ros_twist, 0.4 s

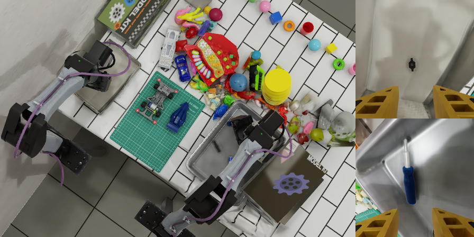R 431 -227 54, 13 30 -95, -52 -79 -32, 31. L 267 253 74, 4 0 -100, 31 -95 1, 32. Camera 213 -105 1422, 8 5 -100, 60 -80 1

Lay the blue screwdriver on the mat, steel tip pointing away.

right_twist: {linear: {x: 0.000, y: -0.001, z: 0.000}, angular: {x: 0.01, y: 0.00, z: 0.00}}
right_gripper: {position: 0.032}
left_twist: {linear: {x: 0.000, y: 0.001, z: 0.000}, angular: {x: 0.01, y: 0.00, z: 0.01}}
left_gripper: {position: 0.031}
